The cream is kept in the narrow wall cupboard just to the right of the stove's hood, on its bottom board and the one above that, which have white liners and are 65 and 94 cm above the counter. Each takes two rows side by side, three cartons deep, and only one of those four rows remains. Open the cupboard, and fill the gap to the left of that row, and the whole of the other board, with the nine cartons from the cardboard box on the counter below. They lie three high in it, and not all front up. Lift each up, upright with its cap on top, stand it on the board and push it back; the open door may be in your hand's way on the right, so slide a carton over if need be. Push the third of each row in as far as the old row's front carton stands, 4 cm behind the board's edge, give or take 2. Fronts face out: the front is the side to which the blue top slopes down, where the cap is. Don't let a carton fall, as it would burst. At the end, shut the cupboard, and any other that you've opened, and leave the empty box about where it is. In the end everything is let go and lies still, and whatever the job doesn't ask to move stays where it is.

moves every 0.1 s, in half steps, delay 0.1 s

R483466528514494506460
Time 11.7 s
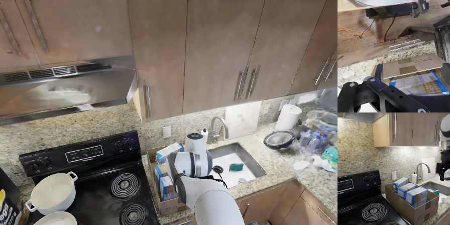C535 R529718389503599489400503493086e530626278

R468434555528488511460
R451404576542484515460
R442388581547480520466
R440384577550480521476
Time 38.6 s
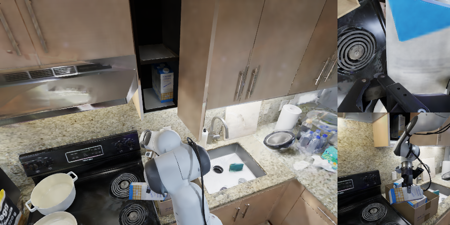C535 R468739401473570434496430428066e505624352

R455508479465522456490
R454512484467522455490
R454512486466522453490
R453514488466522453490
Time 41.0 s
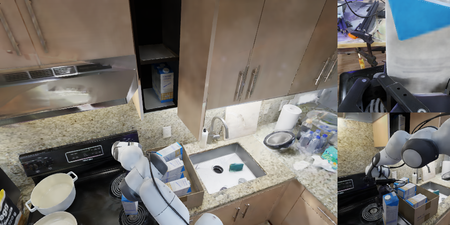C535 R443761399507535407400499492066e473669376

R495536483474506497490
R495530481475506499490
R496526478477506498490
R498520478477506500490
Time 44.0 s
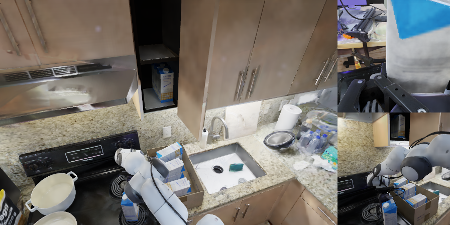C535 R442770397505524403400500494082e475682382

R496462590549496503500
R496448599559494502500
R495440572556478501500
R493440541549466499500
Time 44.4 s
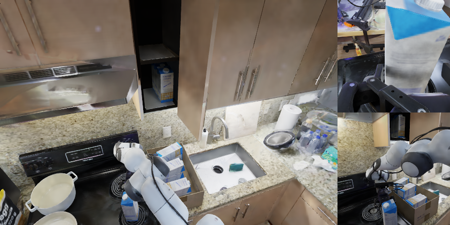C535 R440764409507542409400499492086e474676380

R489454513537454500500
R487470499529446500500
R493484496523442500500
R496490501517440501500
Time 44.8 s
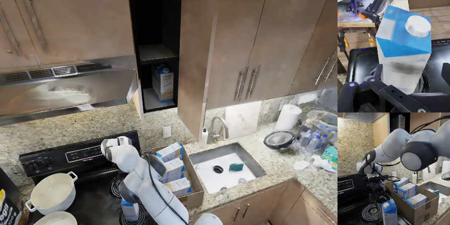C535 R437757407527552419405503470086e470670373

R499490504513440501500
R500488508508440500500
R501488510506440498500
R499488511502440499500
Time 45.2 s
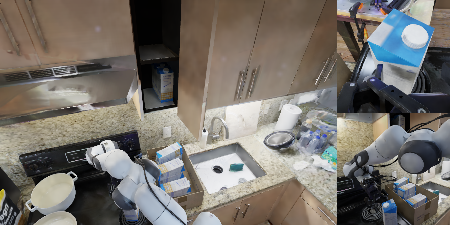C535 R435756404549554431417505445086e465671367

R497490511501438498500
R493490512499438496500
R489492513499438496500
R483492515499438496500
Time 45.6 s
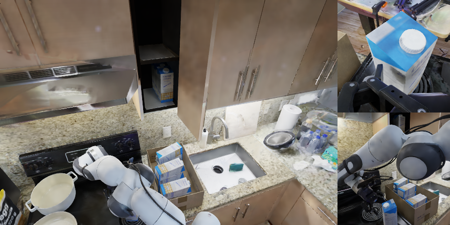C535 R434756401567551447435506424086e461674362

R479492514496438495500
R476490511496438495500
R469492509496438493500
R464492506494438493500
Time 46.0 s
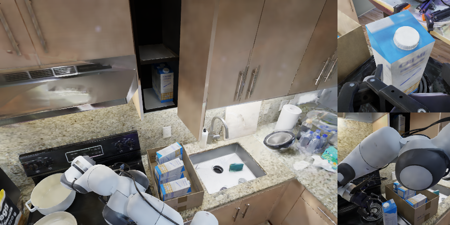C535 R431756399581548467460505409086e456678356

R457492504493440491500
R453492503493440491500
R447492504493440491500
R441492504493440490500
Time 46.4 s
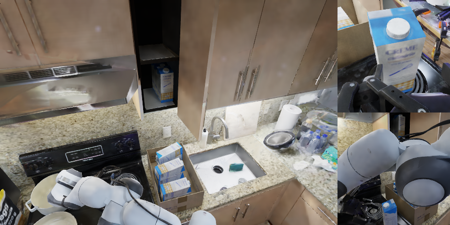C535 R425757396590543489486502401086e452682348

R455490510494456493500
R469490517497472497500
R484488525500484500500
R492484531500490500500
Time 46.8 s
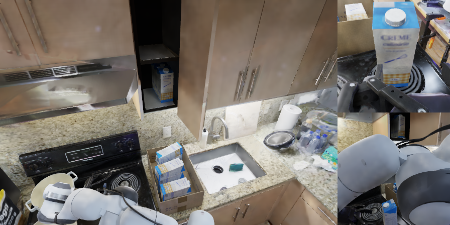C535 R420758394592539502502500400086e450685344

R493484529499492502500
R493484527499492502500
R493488521
R493492512
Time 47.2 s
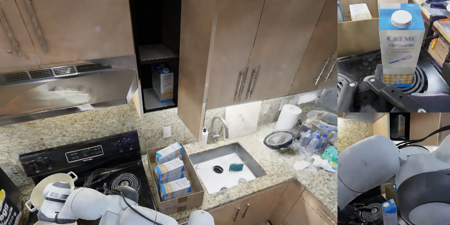C535 R420756396592540504505500400086e450685344

R495496505
hold
hold
hold
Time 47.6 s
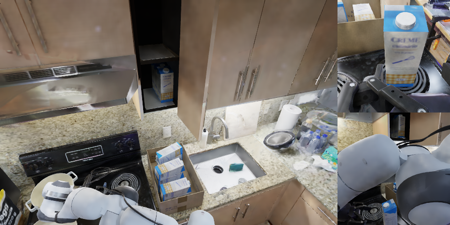C535 R419755397591540505505499400086e450685344

hold
R522512504501500498500
R542524509501502496500
R558530509500502494500
R568526504500504494500
R565518496501504496500
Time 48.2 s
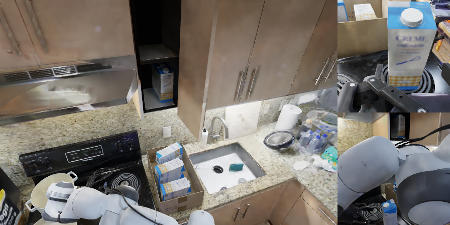C535 R425760400593537505506499400086e450684344

R560510492
R554504487504502499500
R550502484
R547502483
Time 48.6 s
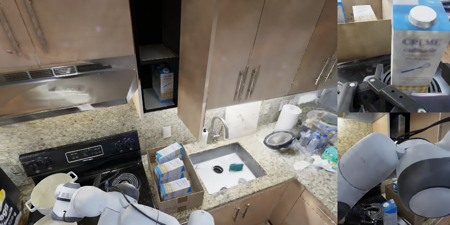C535 R432763401593535504505498400086e451679344

R543502484504502501500
R541502484
R541502484504504501500
R542504486506504500500
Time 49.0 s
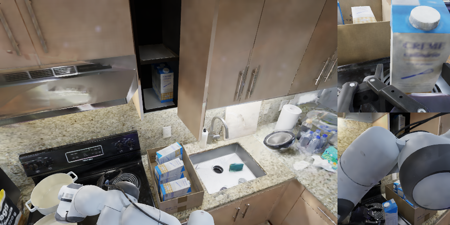C535 R436764401594535505506498400086e451675343

R542508488506504498500
R543508490506504498500
R541508491506504500500
R533506491506502500500
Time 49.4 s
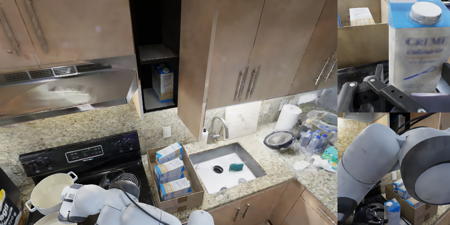C535 R440765400594534504505498400086e452673342

R525502491505502503500
R518500491505502503500
R516500489505502503500
R514500490505504503500
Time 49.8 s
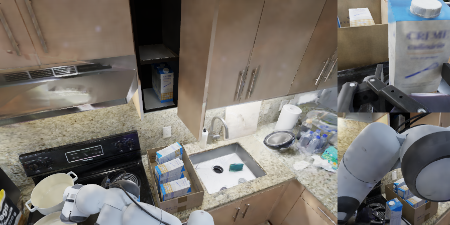C535 R441765400594534504506497400086e452672342

R514500490507504502500
R512500490
R510500491
R506502492
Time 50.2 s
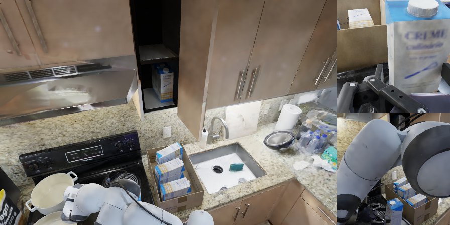C535 R443765400594534504504500400086e453670342

R502502493
R499502496
hold
R494500502
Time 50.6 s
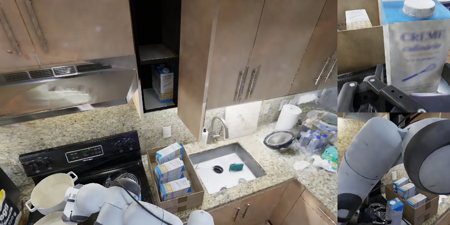C535 R444765399594534504504501400086e453669342

R495498504
R495496505
R495498505
R495498505
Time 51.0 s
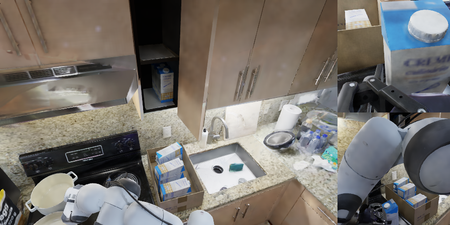C535 R443765399594534504504501400086e453669342

R497498505
R497500505
R497500505
R497500505
R497500503
R497500503
R497500503
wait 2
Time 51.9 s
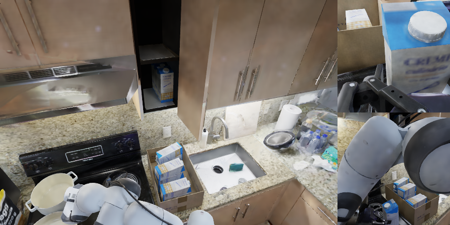C535 R443765399594535504504501400086e453669342

hold
hold
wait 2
R502502499498500499460
R502502499498500499460
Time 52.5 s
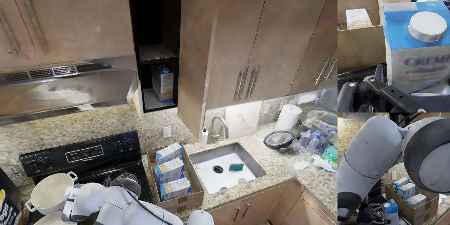C535 R443765399594535504504501400083e453669342

R502502499498500499460
R504504501498500499460
R506504500497500497460
R506504500497500497460
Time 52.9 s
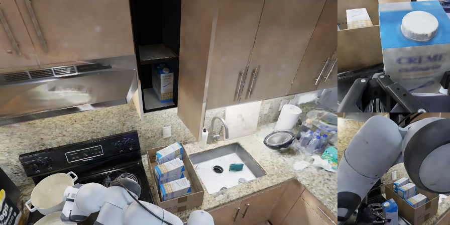C535 R442765399594535504504501400067e453669342

R506504500497500497460
R508504500498500499460
R508504500
R508504500
R508504500
R506504500
R506504500
R506504500
R506504500
R506504500
R506504500
R506504500
R506504500
R506504500
R506486500
R506468500
R509430502498496499490
R511392503499494498490
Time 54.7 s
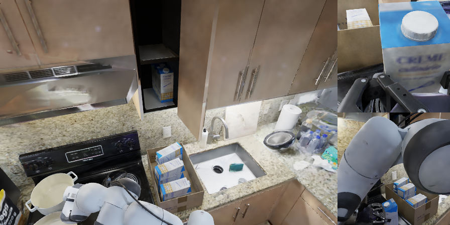C535 R442764399594535504504500400067e453668342

R524348512499482498490
R524356504499486498490
R536336502498478499490
R544324502495470497490
